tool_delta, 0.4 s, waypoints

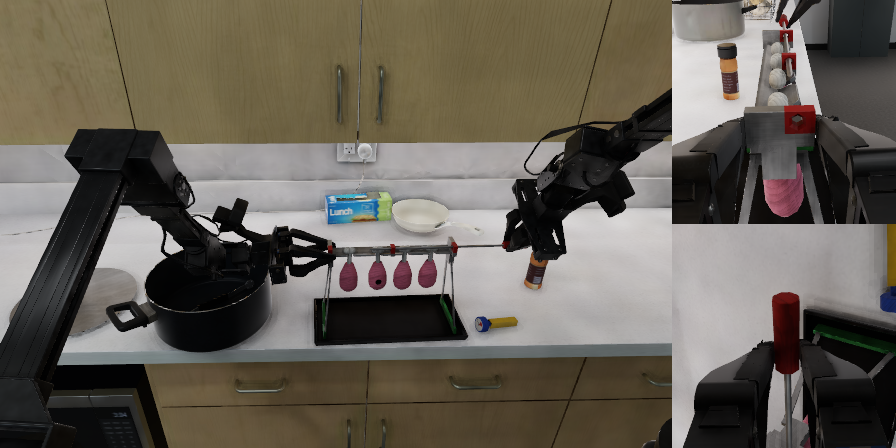R 327 402 677, -5 86 50, 4 51 -86, 14. L -13 415 671, 99 -10 4, 4 -1 -100, 38. Camera 591, 0 47 88, 100 0 0

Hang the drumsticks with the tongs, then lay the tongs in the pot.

R487501502499500499486 L500500500500500500492
